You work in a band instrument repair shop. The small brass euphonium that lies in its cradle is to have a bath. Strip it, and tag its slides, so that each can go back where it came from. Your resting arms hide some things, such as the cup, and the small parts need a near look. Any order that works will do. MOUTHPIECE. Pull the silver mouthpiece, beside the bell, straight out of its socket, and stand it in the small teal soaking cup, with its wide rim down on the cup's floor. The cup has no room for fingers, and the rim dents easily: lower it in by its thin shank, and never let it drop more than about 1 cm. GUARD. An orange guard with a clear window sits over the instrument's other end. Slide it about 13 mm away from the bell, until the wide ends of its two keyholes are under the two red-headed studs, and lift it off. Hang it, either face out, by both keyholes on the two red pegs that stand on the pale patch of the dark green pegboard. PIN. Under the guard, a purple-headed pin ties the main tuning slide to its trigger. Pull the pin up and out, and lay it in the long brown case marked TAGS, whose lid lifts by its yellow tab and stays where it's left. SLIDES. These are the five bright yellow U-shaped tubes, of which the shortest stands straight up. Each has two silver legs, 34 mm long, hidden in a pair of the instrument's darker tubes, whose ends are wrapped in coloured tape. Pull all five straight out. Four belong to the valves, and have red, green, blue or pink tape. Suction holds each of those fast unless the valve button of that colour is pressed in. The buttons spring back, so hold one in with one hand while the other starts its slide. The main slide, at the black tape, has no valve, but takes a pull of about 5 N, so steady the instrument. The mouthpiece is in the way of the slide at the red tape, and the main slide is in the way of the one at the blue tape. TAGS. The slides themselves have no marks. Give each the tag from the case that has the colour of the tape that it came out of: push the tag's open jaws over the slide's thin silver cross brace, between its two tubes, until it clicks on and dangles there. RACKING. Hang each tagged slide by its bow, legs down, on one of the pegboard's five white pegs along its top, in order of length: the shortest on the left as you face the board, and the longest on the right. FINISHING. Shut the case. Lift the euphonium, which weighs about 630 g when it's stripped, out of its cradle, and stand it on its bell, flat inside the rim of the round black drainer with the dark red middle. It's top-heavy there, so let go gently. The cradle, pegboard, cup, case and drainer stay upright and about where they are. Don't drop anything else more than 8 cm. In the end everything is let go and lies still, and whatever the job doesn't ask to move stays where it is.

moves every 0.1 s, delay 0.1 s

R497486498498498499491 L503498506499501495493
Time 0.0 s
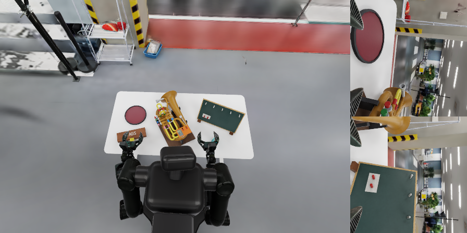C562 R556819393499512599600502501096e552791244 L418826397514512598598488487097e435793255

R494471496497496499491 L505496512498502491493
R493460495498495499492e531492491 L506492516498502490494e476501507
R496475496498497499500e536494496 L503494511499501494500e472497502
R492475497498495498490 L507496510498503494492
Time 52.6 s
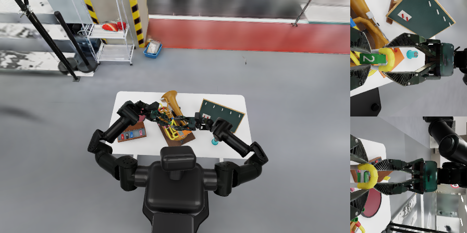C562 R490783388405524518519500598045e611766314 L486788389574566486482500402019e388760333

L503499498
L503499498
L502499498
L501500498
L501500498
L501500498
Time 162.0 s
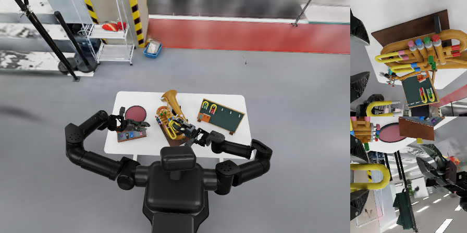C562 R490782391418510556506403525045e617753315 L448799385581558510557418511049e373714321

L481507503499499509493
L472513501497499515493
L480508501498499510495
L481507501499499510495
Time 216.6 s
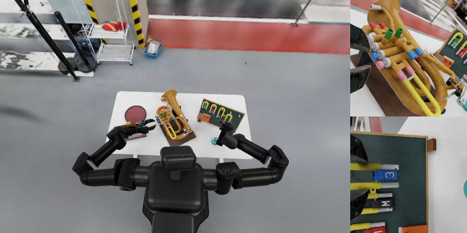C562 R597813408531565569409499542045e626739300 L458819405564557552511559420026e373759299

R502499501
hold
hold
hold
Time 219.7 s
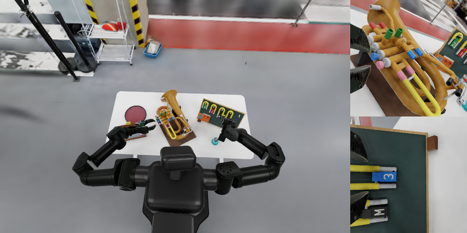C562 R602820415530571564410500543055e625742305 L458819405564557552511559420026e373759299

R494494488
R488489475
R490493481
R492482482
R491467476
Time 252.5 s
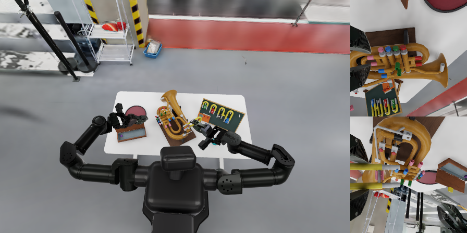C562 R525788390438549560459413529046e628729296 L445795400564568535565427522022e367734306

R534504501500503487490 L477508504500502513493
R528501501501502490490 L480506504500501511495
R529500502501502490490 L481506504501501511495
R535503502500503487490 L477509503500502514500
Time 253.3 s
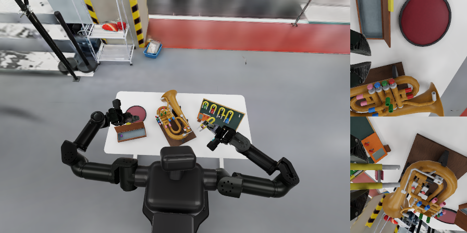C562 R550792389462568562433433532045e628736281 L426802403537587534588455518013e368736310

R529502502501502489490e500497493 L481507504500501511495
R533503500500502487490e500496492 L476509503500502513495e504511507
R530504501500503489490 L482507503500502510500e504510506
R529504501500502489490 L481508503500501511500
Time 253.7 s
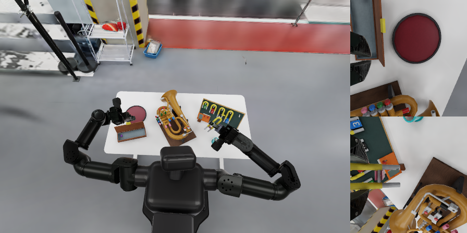C562 R563793389477574563423446534045e628736278 L417805405522592534594471516007e370739313

R534506499500502487490 L476510503500502514500
R530503501500502489490 L482508502500502511500
R529504500500502489490 L481508503499502511494
R534504501500503487490 L477509503499502514494
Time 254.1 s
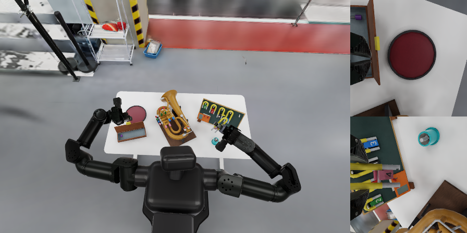C562 R575795389491577563416460536045e628736276 L408809406507594534598488514004e371741315

R529505499500503489490 L482507503500501511500
R529504500500502489490 L492504501500501504500
R534506499499502487490e501493498 L498501500
R530504500500502489490e501493499
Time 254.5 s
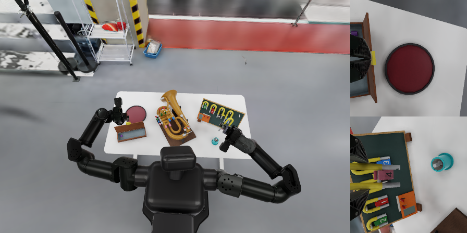C562 R588797388507577563411476539045e628736275 L402811407496594534599500512000e372742317

R528506500500502489490
R533509501500502487490
R529509501499502489490
R522517505499502493490
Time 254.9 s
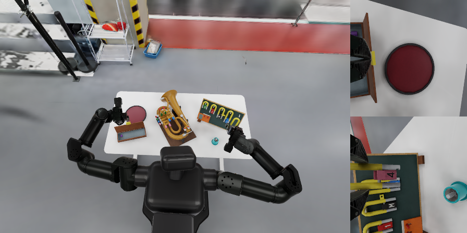C562 R601799389522574563410492542045e628734275 L402811407496594534599500512000e372742317

R519524512499501495490
R517528512498501496490
R511518508499500497490
R505516506
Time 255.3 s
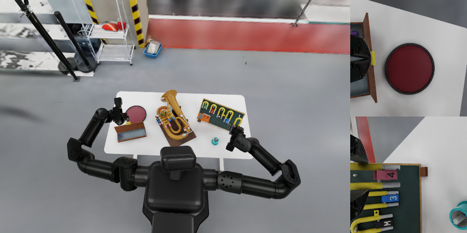C562 R609807393529573562410499543045e629733280 L402811407496594534599500512000e372742317

R504516508
R504516507
R504513506
R503511505
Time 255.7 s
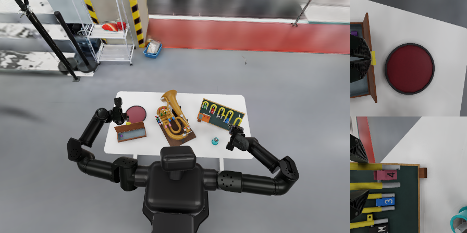C562 R611812396529573562410499543046e629733284 L402811407496594533599500512000e372742317

R502509504
R502508503
R502507503
R502507503
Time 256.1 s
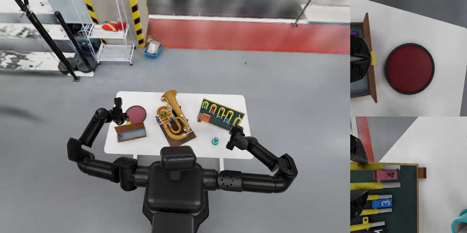C562 R612815398529573562410500543046e629733287 L402811407496594533599500512000e372742317

R502507503
R501505502
R501503500
hold
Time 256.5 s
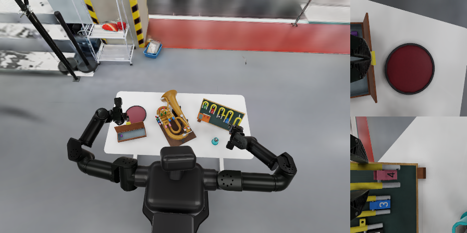C562 R612817399529573562410500543046e629733289 L402811407496594533599500512000e372743318

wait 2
R505505509 L498509507496500500500
R510509518501501500490 L496518513491499499500
R510509519 L498521518490499497500
R507510515 L496519519490499497500
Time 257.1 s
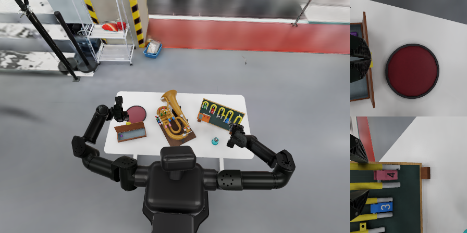C562 R615819403529572562410499543046e628732293 L401816410496597525599501512000e377747325

R505510511 L497519512493498499500
R504511507 L500520504497498500500
R501508502 L501522496
R500503500 L502522493
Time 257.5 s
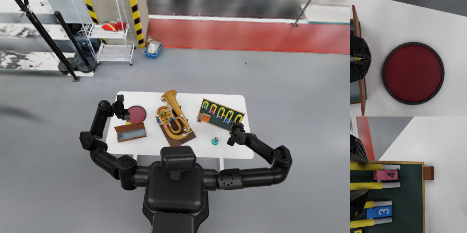C562 R617823408530572562410499543046e627732298 L400824414497598517599501513000e383750333

L505509482502500499500
L507496471504500500500e473491460
L503495476503500501500e479489470
L506501473504501501500
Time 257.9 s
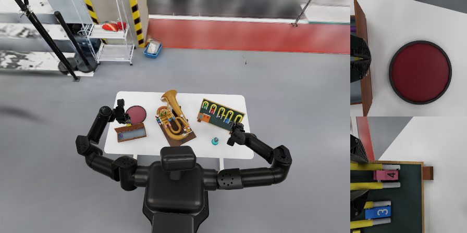C562 R617823408530573562410499543046e627732299 L402826407497598521599500514000e378749324

L509503468508500501500
L505503473505501502500
L506509472504502502500
L507513471508500501500
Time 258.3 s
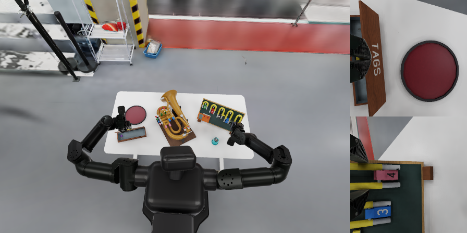C562 R617823408530573562410499543046e627732299 L405827397496595530599500513000e370742312

L505512473504501501500
L506518473503501501500
L506522477508500501500
L505520476503501501500
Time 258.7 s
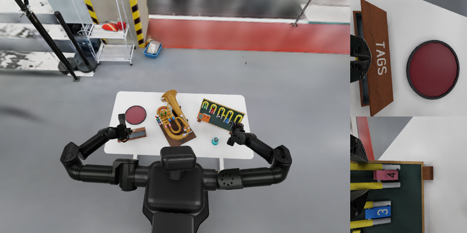C562 R617823408530573562410499544046e627732299 L406832390495591541599500514000e366733303

L505521479502501501500
L503520489506500501500
L504525484504500500500
L503524487504500500500
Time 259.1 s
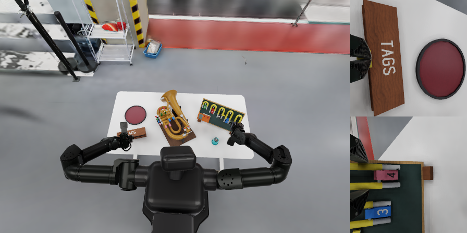C562 R617823408530573562410499544046e627732299 L407840383494588547599500513000e366731301

L503515492
L503506494
L501492498
L501485498
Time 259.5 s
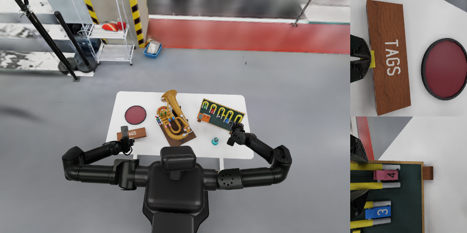C562 R617823408530573562410499544046e627732299 L408844381494587550599500513000e366733300

L499482500
L500484501
L500487501
L500490501
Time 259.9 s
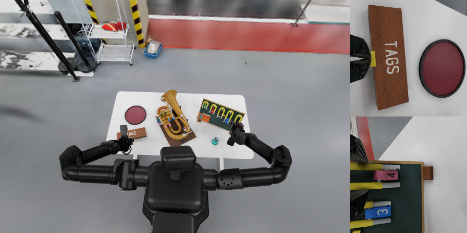C562 R617823408530573562410499544046e627732299 L408838380494587549599500513000e366728300

L500491501
L500492500
L500491501
L500491500
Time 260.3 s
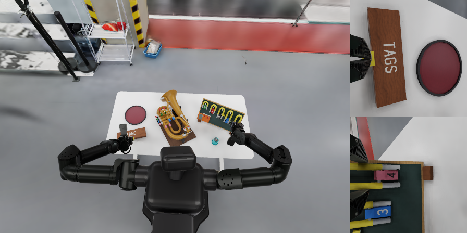C562 R617823408530573562410499544046e627732299 L408835381494587549599500513000e365725299

L500494501
L500497501
hold
hold
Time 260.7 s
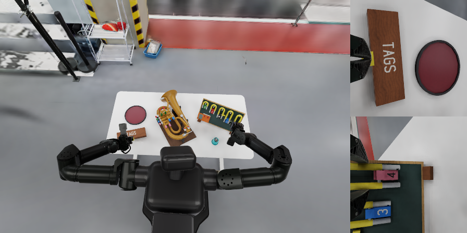C562 R617823408530573562410499544046e627732299 L408833381494587549599500513000e365724299

hold
R500501500500500500514 L506487505500500500517
R500501500500500500510 L511474511500500500517
R500500500500500500508 L514466517501500500514
L510477512501500500506
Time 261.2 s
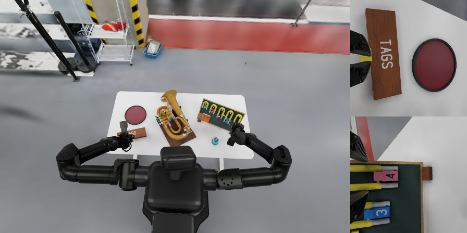C562 R617824407530573562410499544054e627732299 L410827383493587548599500513013e366723299

R497496494 L514479513503503499515
R494494488 L519477513503504499514
R493493485 L521472518503504499510
R495494491 L515482512502503498500
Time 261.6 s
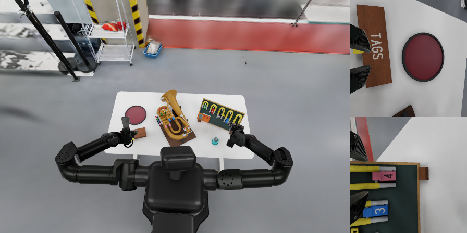C562 R615823404530573562410500544054e628732296 L416818387495586551600500510027e366724300

R495491490 L517484514505505498500
R493488486 L524485515506509498500
R492487484 L529482518507510496500
R491482482 L528482518507510496500
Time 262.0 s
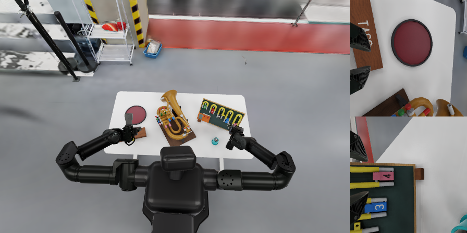C562 R613820398530573561410500544054e628733290 L425811393503583556600496500028e366727302

R491476481 L529483518508511497500
R491475483 L527485517507510497500
R491475483 L527485517507510497500
R491475482 L528483519508511497500
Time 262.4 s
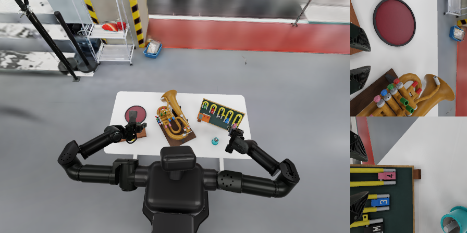C562 R609812390530573561410500543054e629734280 L437805399516576563598492484028e366731304

R491476483 L527485517507510497500
R496485492 L526485517507509496500
R499494499e500496498 L528484517507510496500
R500498500 L526484516507510497500
